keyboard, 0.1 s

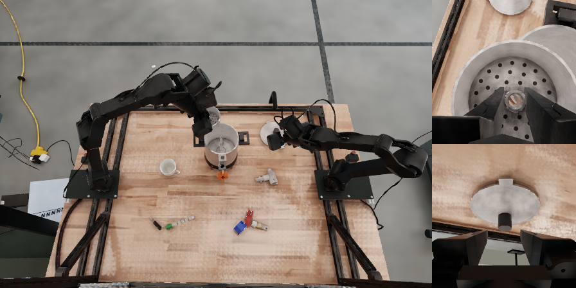R 273 942 518, -22 77 60, -93 1 -36, 46. L -34 764 486, 49 86 13, 24 1 -97, 16. Camera 1017, -1 89 45, 100 1 0

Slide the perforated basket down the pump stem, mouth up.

L> d15 f3 s15 e3 x16
